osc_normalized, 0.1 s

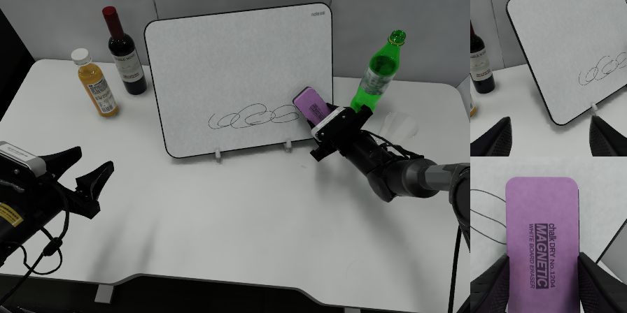R 473 -179 108, 82 47 -33, 57 -67 48, 47. L 244 219 230, 89 -32 -33, -34 -94 1, 57. Camera 7 -38 685, 51 6 -86, 11 -99 0

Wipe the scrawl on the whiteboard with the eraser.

[0.023, 0.037, -0.022, 0.000, 0.000, 0.000, 0.97, 0.000, 0.000, 0.000, 0.000, 0.000, 0.000, -0.13]
